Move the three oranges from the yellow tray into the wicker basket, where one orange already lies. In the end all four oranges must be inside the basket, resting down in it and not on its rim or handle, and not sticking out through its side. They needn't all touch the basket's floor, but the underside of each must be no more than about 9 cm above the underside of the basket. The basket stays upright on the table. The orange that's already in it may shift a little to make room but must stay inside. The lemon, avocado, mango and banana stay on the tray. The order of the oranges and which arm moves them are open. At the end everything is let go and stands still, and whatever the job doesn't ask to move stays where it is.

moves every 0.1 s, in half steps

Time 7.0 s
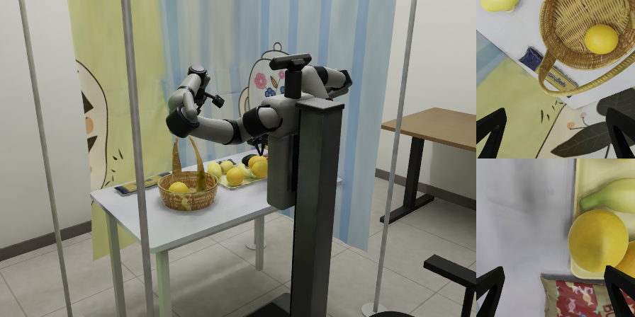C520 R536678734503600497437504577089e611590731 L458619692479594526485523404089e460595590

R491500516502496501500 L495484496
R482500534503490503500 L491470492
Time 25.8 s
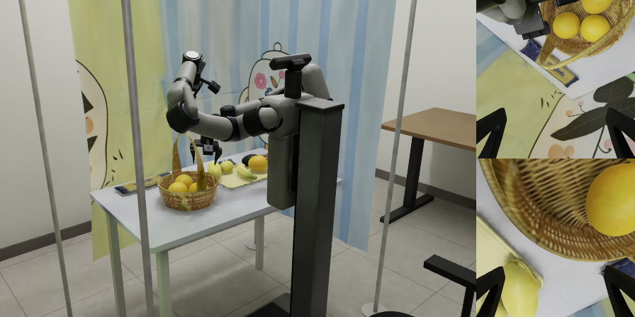C520 R468677716487599503401488491089e562607735 L455605688479594525485523404089e461591590

R615482599496558492500
R612484600495564493500
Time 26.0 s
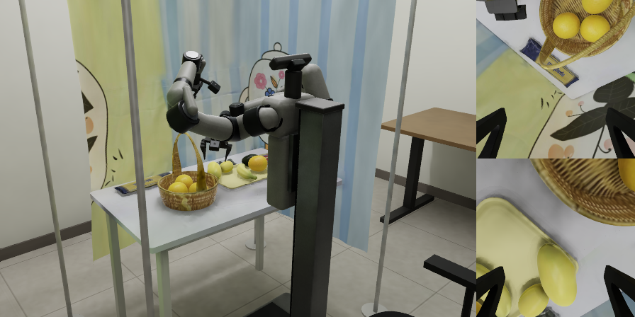C520 R480677725491600503401491512089e571604738 L455605688479594525485523404089e461591590

R609484600497566495500
R604486600495566496500
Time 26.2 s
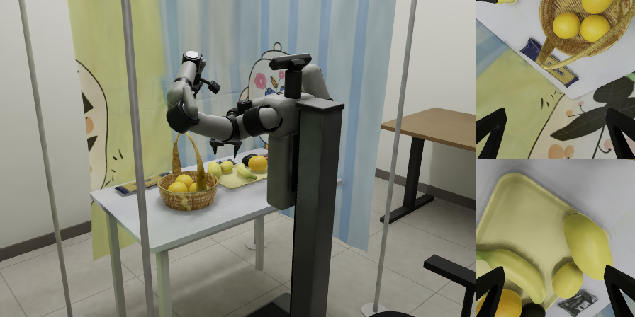C520 R490675735493600504406493534089e580601738 L455605688479594525485523404089e461591590

R606492597494566495500
R606498597495566496500
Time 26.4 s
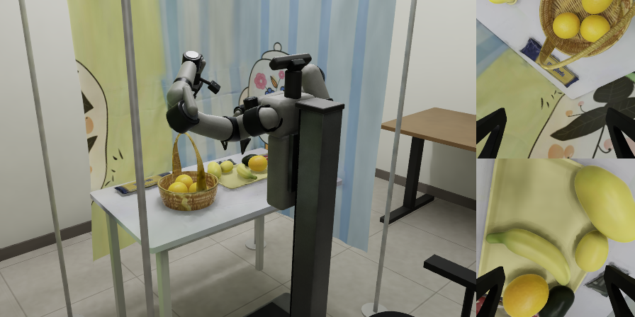C520 R500674745495600503416494554089e588599738 L455605688479594525485523404089e461591590

R609504594494564495500
R606510589493560496500
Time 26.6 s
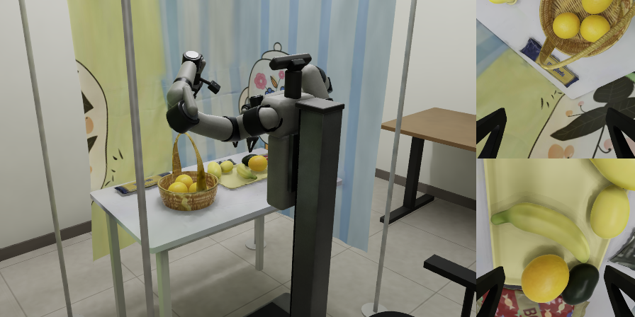C520 R510674754497600502429496571089e594597738 L455605688479594525485523404089e461591590

R600512589495556496500
R584522571495550496500
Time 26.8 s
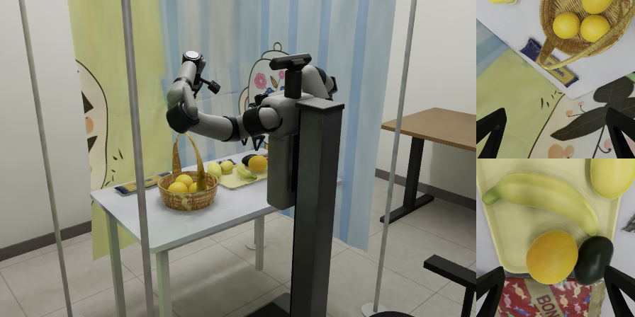C520 R519676763498600501443498582089e598597737 L455605688479594525485523404089e461591590

R569530555495544496500
R539534528494526498500
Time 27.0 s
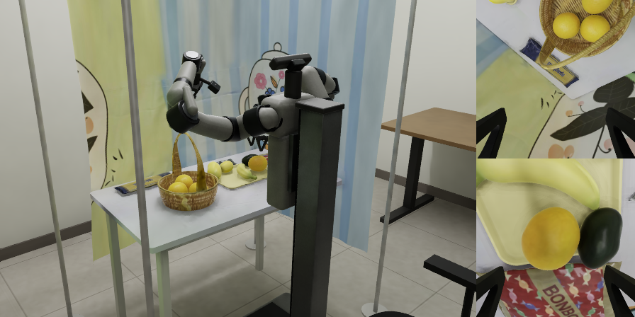C520 R525679768499600501454499589089e600598737 L455605688479594525485523404089e461591590

R518536510496512499500
R504520501
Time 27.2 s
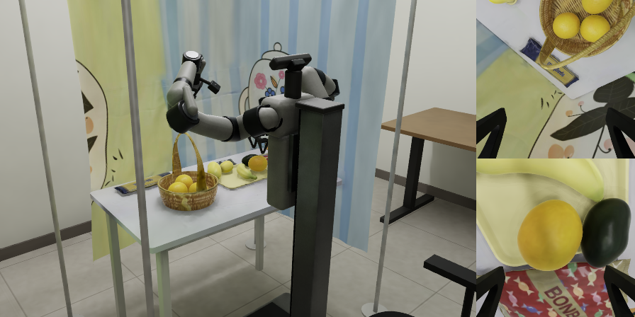C520 R527682769500600500457500590089e600600737 L455605688479594525485523404089e461591590

R500506497
R496496499
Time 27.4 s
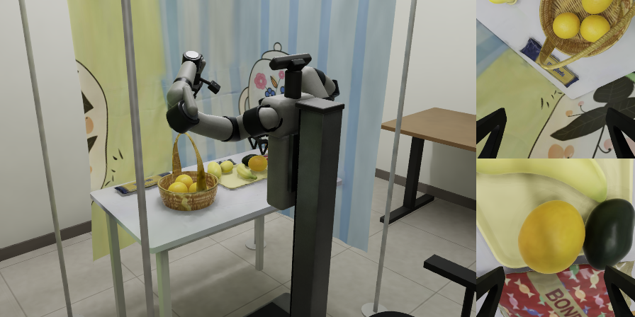C520 R527683769500600500457500590089e600600737 L455605688479594525485523404089e461591590

R497496500
R497496500
R497496500
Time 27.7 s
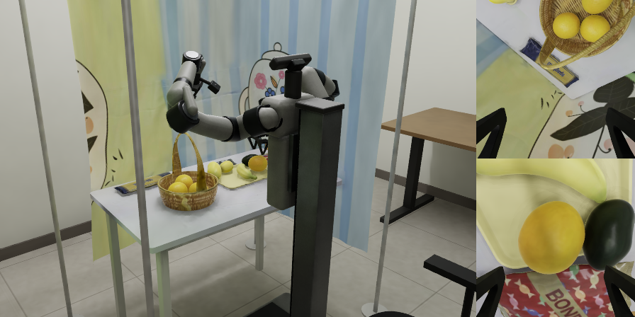C520 R527683769500600499457501590089e600600737 L455605688479594525485523404089e461591590

hold
hold
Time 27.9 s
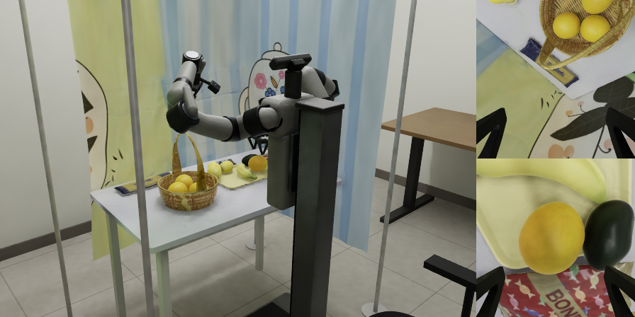C520 R526683769500600499457501590089e600600737 L455605688479594525485523404089e461591590

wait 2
R500514497500506500500
R501530493501510498500
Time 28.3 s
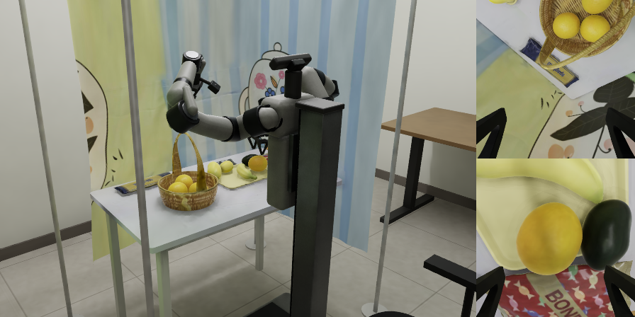C520 R526683769499600500459500591089e600601737 L455605688479594525485523404089e461591590

R502554488498512499500
R504570485498512499500
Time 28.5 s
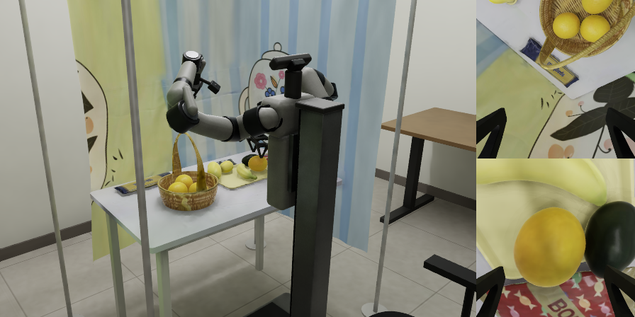C520 R526687769499600500462499593089e599604737 L455605688479594525485523404089e461591590

R506568490498508499500
R502556491
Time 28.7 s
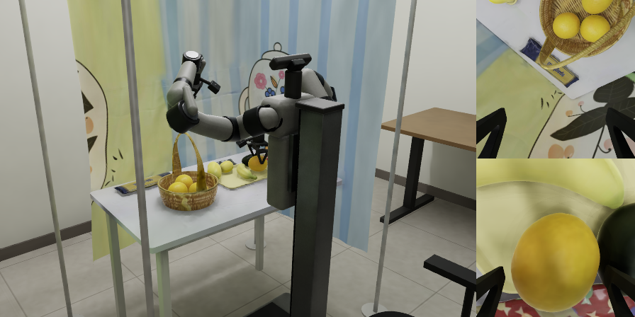C520 R527694768500600500466500594089e598608737 L455605688479594525485523404089e461591590

R498536499
R497524500
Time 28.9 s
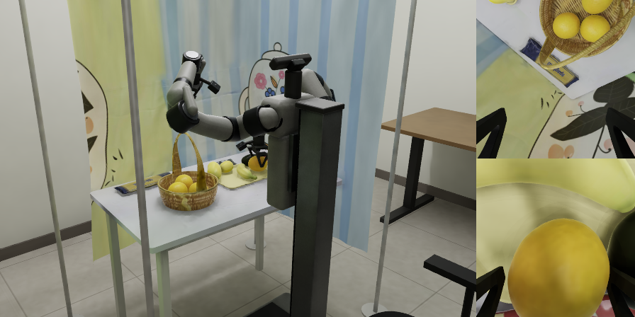C520 R527698767500600499467501594089e597611737 L455605688479594525485523404089e461591590

R499514502502498501494
R499506502500498500494
